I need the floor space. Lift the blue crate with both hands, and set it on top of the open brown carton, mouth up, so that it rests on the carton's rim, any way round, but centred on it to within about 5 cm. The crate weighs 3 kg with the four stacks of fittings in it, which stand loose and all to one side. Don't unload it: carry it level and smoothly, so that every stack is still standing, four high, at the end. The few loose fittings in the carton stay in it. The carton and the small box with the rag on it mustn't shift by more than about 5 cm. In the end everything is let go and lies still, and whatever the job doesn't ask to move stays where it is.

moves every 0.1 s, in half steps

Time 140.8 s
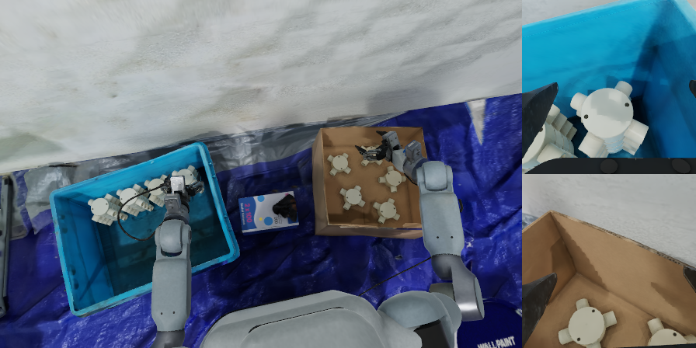C573 R594784371453558566582502557102e621724233 L429784338492558581600503508102e439739186

R492490497498500500500 L495492495
R485478494496502497500 L489482490500498498500
R467462489494504497500 L476470481500496498500
R454452484494504497500 L467464475500494498500e469484478
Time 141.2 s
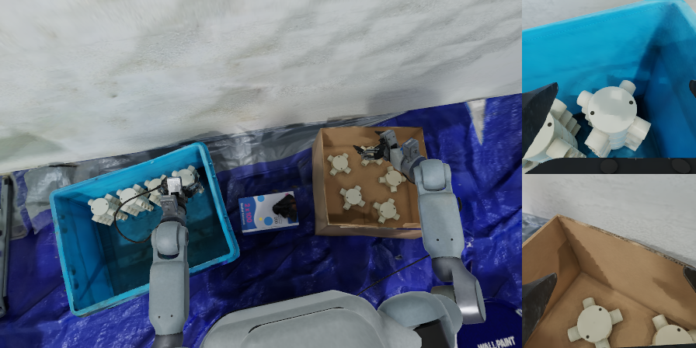C573 R591780370456562565584502554102e621724231 L427780335492559580600501510102e438738184

R440450482494502497500 L459464472500494498500e459480474
R434456481494502497500 L455466472500494498500
R432458481494502497500 L455468472498494498500
R430464478492502497500e512490498 L451470471498494498500e465480475
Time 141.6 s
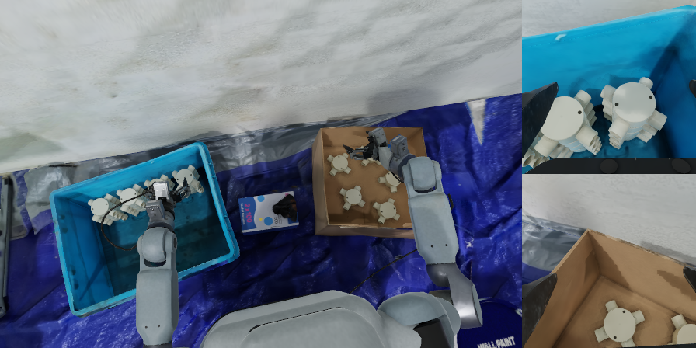C573 R579772366460566563586504551102e622723229 L418775330490560579599498514102e433735179

R428470478492502497500e580424519 L451472473500494498500e457474472
R429476476493502495500 L448476471500494500500
R430488468491500491500 L449480471500496498500
R420488467491498495500 L448480471501496496500e459468472
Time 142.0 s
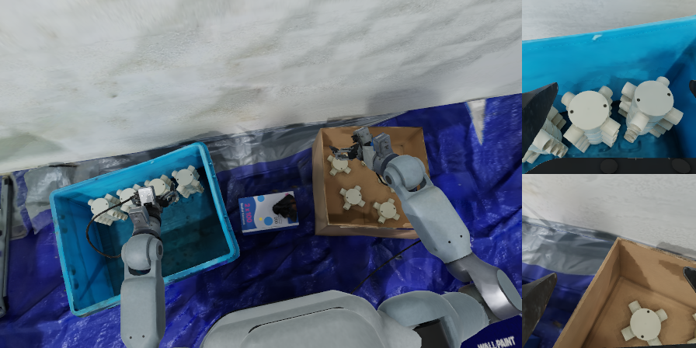C573 R568767363463570561588504548102e634710234 L410771325489560579599497516102e427731175

R425482474493500495500 L448482471500494498500e451462473
R425484476495500495500 L445482472500494500500
R423484475494500497500 L449486473498496498500
R423484475492500497500e501468563 L445484472498496498500e457458476
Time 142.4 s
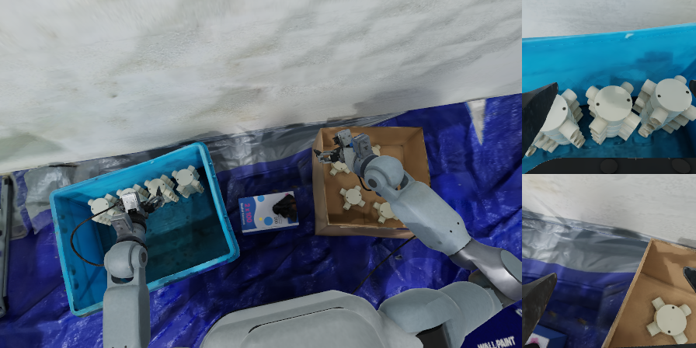C573 R552764357467575558589505545102e637701246 L399767319488561579598493520102e419725169

R426484478493500495500e495472566 L443486472500494500500e447450473
R426484480495500495500 L442490470498494502500
R424484479494500497500 L448494469498496498500
R420486479494500499500 L445492472498496498500e461452476
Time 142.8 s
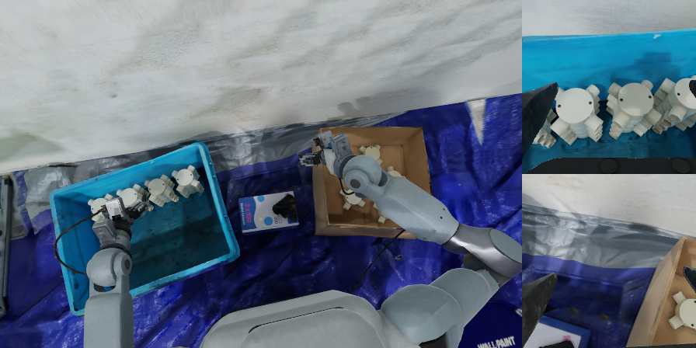C573 R538761353470578554590505543102e634700258 L389765313487561578597492523102e412717165

R424486481496502497500 L441492472498494498500e453442477
R424488477494502497500 L442494470
R422488477e456512555 L444496470498496500500
R424486479496500497500e452512554 L444496470498494498500e470452482
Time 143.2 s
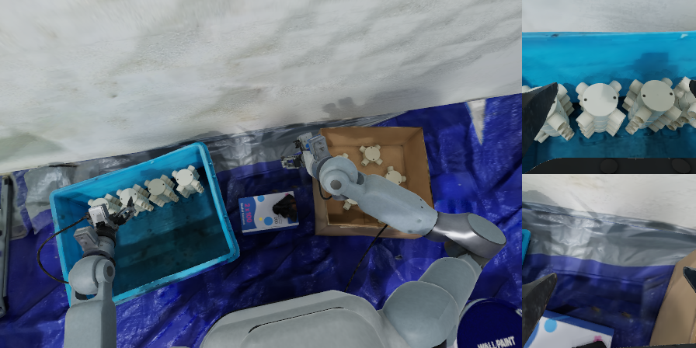C573 R524760349473581552591504541102e625703268 L379763308485562577596490526102e405708161

R426490478494500497500 L441492472e464444483
R424490481494500499500 L440496469498496500500
R426492482494502499500e442506553 L444498470
R428492480496502497500e443494559 L443496472500496500500e479458489
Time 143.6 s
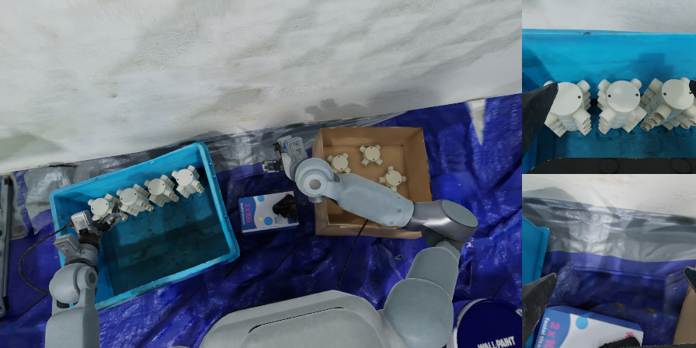C573 R510758345475583549592505539102e614707277 L368762303484562577595489528102e401700158

R430492482497502495500 L441494472500494500500e475452491
R426494480 L442498470
R428494482496502499500e439492548 L443498472498496498500
R430496480494502499500e440480552 L441496474
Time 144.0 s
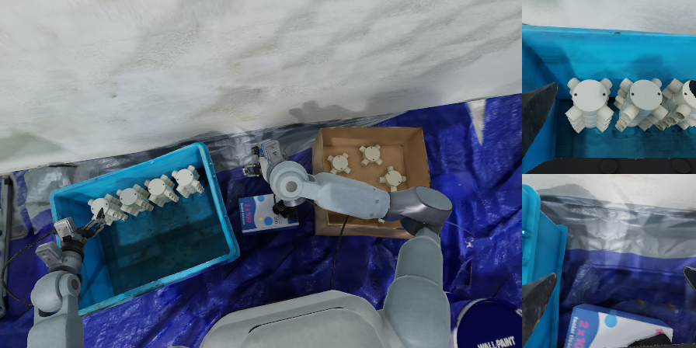C573 R495757341476585547593505537102e601707287 L358761298483563576595488530102e398693156

R431494485 L441496474e486468496
R430496482496500497500 L441498472498496500500e484466498
R430500480e430480543 L442498470
R429496484498502498500e431468545 L441498472498496498500
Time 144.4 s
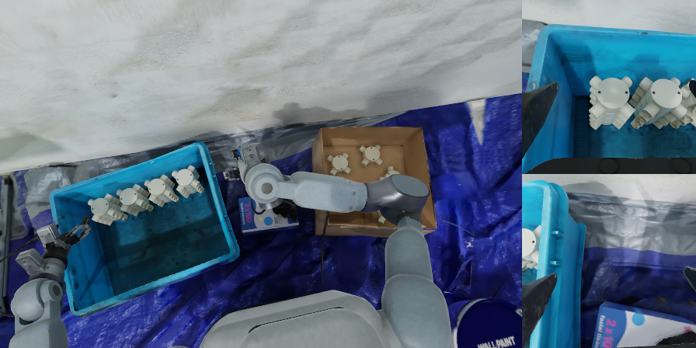C573 R481756337478587545593505536102e587705294 L347761293483563576594487532102e396688156

R431496485499502496500 L441498472
R430498482 L441496472
R432500483e433472529 L443498474
R440500484498500498500e441458532 L445498476e487478504
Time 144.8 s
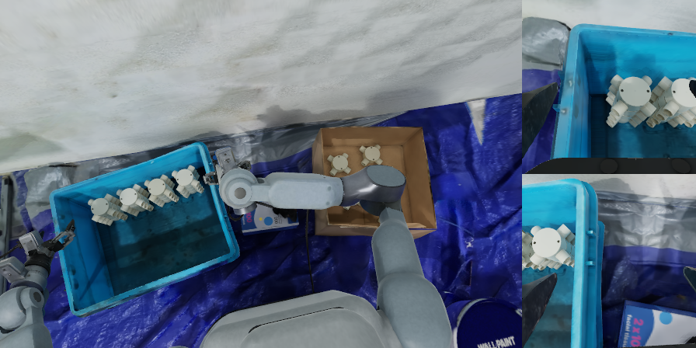C573 R467755333479588543593505535102e574701300 L337760288483563575594487533102e395686156

R460496495 L462498483e489480505
R468498496500502498500 L468500483500498500500
R471502494e469464520 L473498488
R469500490e472452524 L473498488
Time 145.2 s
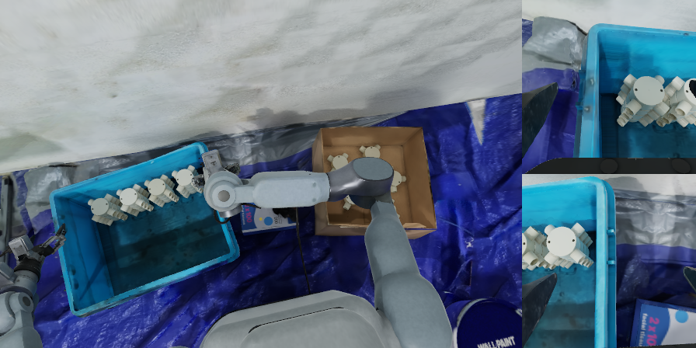C573 R460755330480588543594505535102e566697303 L332760285482564575593486533102e393684157

R480496501 L479496491
R482500498 L483498492
R488502496e488462516 L487498494
R488502496498500500500e489450521 L488498496
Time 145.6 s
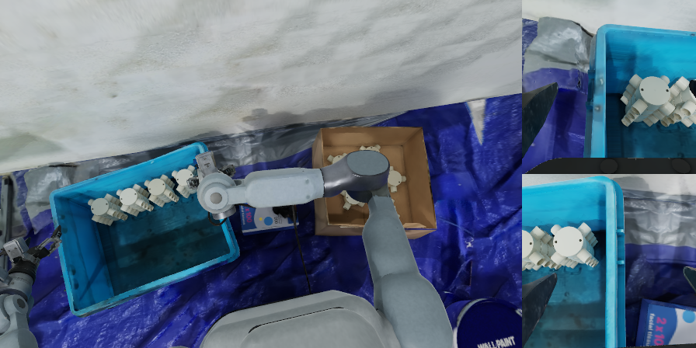C573 R457755330480588543594505535102e562690306 L329760284482563575593486534102e393683157

R489496505 L486498496e494486503
R486498500 L486498496e492486503
R486502496e483466510 L487500494
R492502497e488466511 L493500495
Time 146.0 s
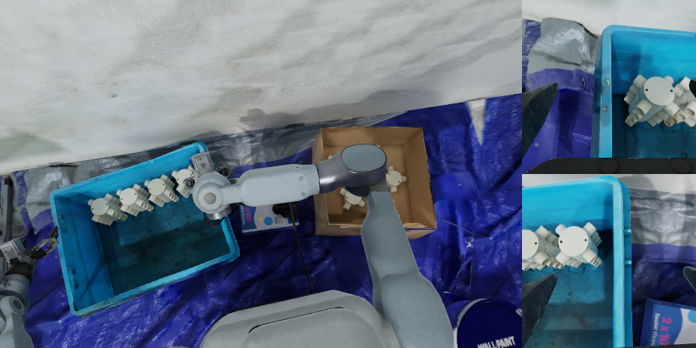C573 R454755329480588542594505535102e560684308 L327760283482564575593486534102e392682158

R499496506 L496498497
hold
hold
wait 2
R500518500502500500500 L500514502498498500500
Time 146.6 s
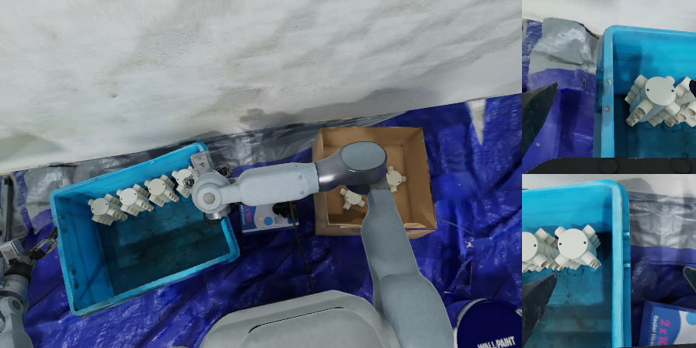C573 R454755330480588543594504535102e559683308 L326760283482564575593487534102e391681158

R500534502506500503500 L500530502496498499500
R504556499508500503500 L500546502494500499500
R506566497508502503500e499516494 L498554500492500499500
R505570495508502501500e495518493 L496558497492500499500
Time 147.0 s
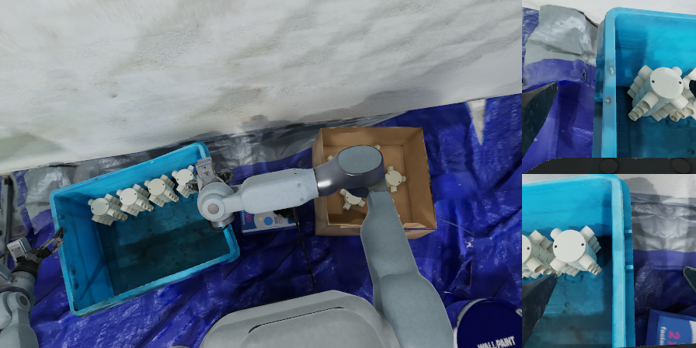C573 R454763330478585547594505534102e559686308 L326767283482566573593487534102e390682161

R504566501510500501500 L498558498492500499500
R503568496508500503490 L498558498492498499490
R506570497508502503490 L498556500494498499490
R505568497508502501474 L498556500494500499475
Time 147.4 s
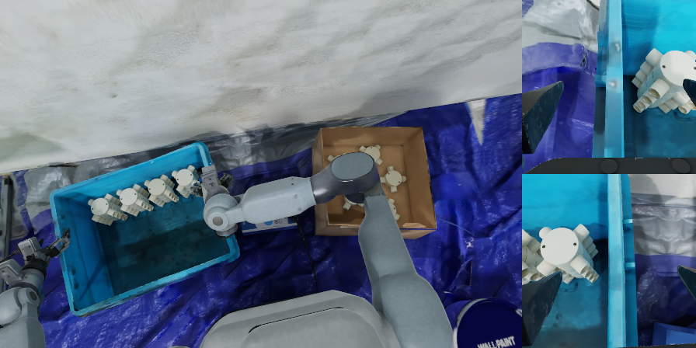C573 R454777331476581554594505534091e558693305 L326780283483570570593488535091e388684167

R503568496508502501479 L496558497492500499480
R503564496508500503468e502556472 L498552500492500499469
R505562497508500503478e506558469 L498548500494500497478e505534521
R507554495504502503468 L500540500496500497468e508532515
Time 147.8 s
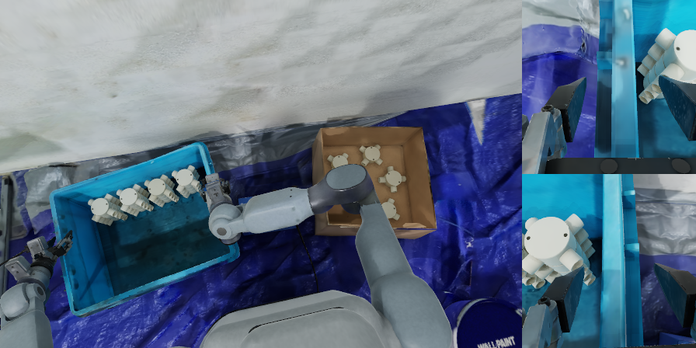C573 R454789331475577559594505534057e558701300 L326790283484573566593489535056e387689171

R503538496504502501478 L498532500496498499478
R500524498502502500467 L500518502498500500468
R501518496500500500477e504526482 L498514500498500500478
R502508500500500500465e508522487 L498510498498500500466
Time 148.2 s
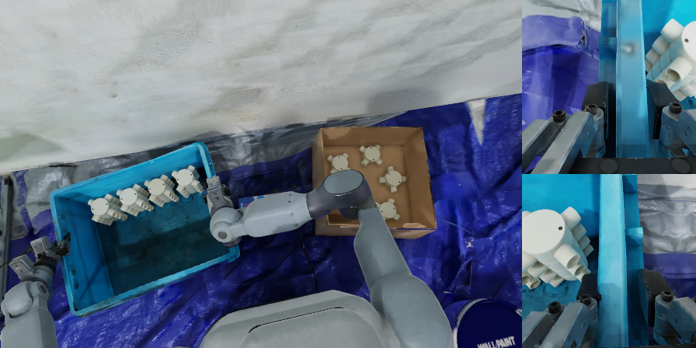C573 R454793330474575561594505534024e558705298 L326793283484574565593489536023e388692173

R502506498500502500476 L500504498500500500477
R500500500500500500487 L500502498500500500488
R500500502500500500494 L500502498500500500493
R500500502500500500494 L500502498500498500493
R500500502500500500494 L500502498500498500493
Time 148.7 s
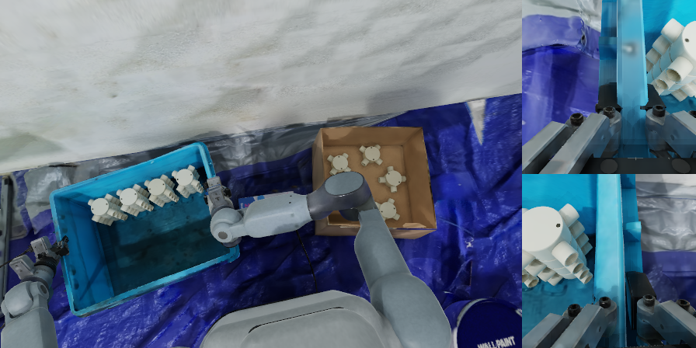C573 R454794330475576560594505533006e558706297 L326793283484574566593489536008e388692173

R500496502 L500498498
R500492502 L500494498
R500484500 L500486500
R500476502 L500480502
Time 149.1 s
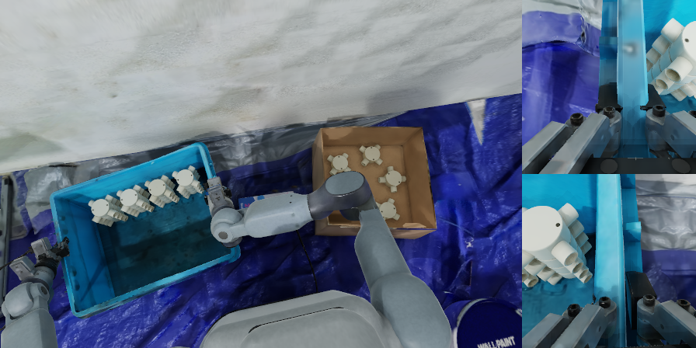C573 R455793329475576560594504534007e559706297 L327793282484574565592488536008e388691172

R495466503e510504497 L495468505
R493456509e510504497 L493458509
R488446511503502505493 L488444514
R488436514505502507493 L485432522505502505493
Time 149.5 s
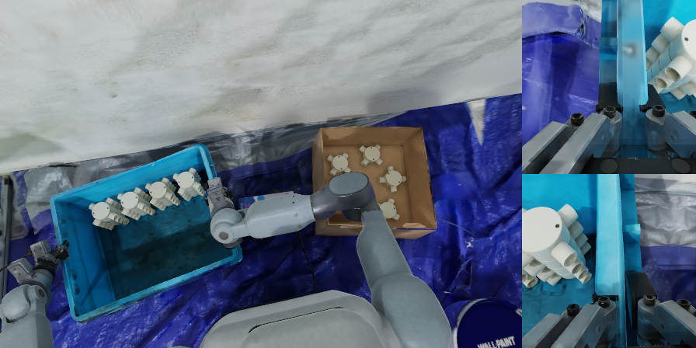C573 R456790327476578558594503534007e560706297 L328790279485576563592488537008e388687169

R485430518505502507493 L484424526505502505493
R487428520505502505494 L486424526505500505493
R489432519506502503494 L487430524505500505493
R489436519505500505493e505490507 L487436524507500505493
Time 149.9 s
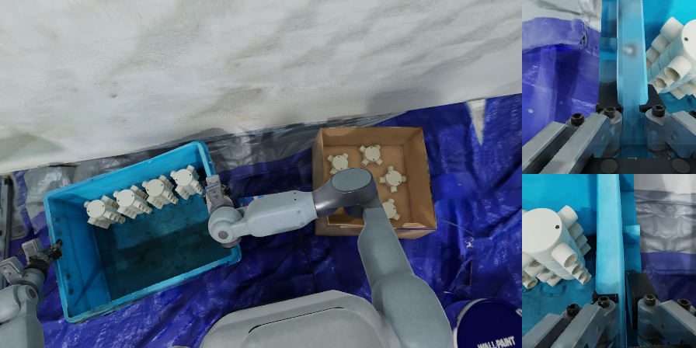C573 R456782328476577559594504533007e561704299 L328782279485576563592488537008e387683167

R488446516503500505493e506494503 L487446524507500505493
R490456517503502505493 L487452524507500505493
R490468515503502505494 L487462524505500505493
R490474513503502505493 L487468524506500503493
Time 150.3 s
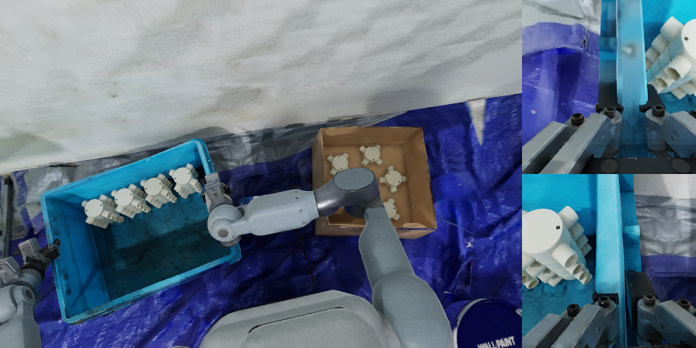C573 R456778328476577559594504533007e562704299 L328779279485576563592488537008e387681166

R490474515505502505493 L487468524506500503493
R490474515505500505493 L487468524507500505493
R490474515505500505493 L487470524507500505493
R490474515 L487472524507500505493
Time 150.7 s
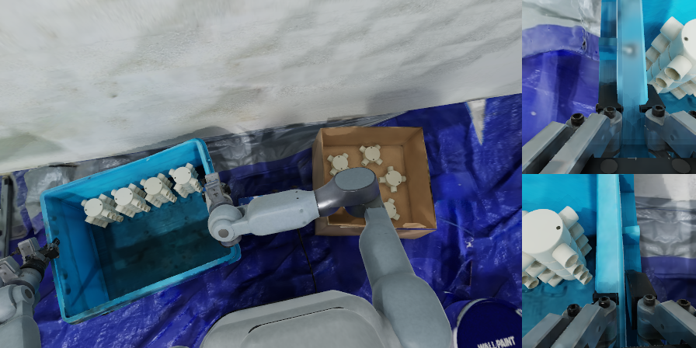C573 R455778329475577559594504534007e562704299 L328778280485576563592488536008e387681166

R490478511 L487474520506500503493
R493486507 L490480515
R496494501 L495490507
hold
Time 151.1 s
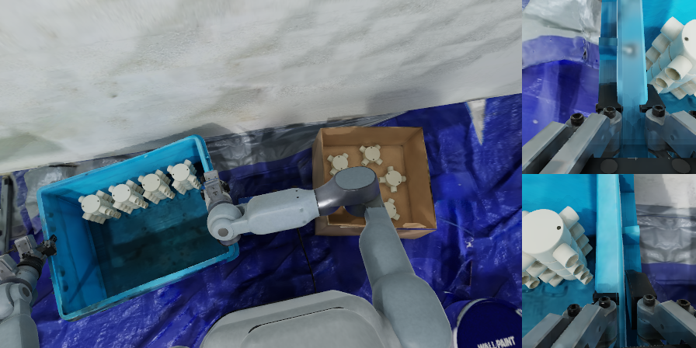C573 R455775330475575561594505533007e562703299 L327776282484575565593489536008e387681166

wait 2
R498494498 L498494500
R500490498 L500488500
R501476496 L501474496
R503466496 L503466494
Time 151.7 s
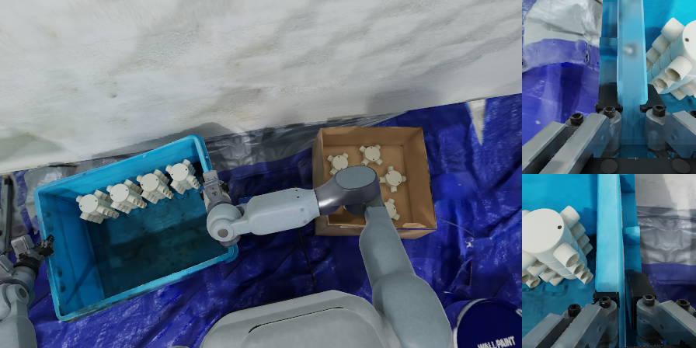C573 R454773329474575560594505534006e562703300 L326773282484574565592488536008e387680165

R505452497 L503452494
R505442497 L505444495e503474480
R506438497 L507438495e503472478
R510438499 L509440493
